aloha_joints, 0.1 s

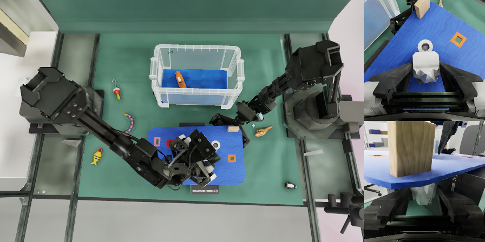R joints 1 28 50 -47 -89 7, -154 -71 104, -73 67 10, 68 74 2, 41. L joints -35 26 -12 47 68 -89, -183 -39 178, 44 -56 -70, -78 -63 1, 42. Camera -302 24 873, 30 2 -95, 2 -100 -1
[-0.616, 0.457, -0.208, 0.824, 1.179, -1.547, 0.56, 0.016, 0.492, 0.879, -0.817, -1.551, 0.122, 0.56]

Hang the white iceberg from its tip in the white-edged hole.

[-0.616, 0.457, -0.208, 0.824, 1.179, -1.547, 0.00, 0.016, 0.460, 0.896, -0.816, -1.532, 0.143, 0.00]
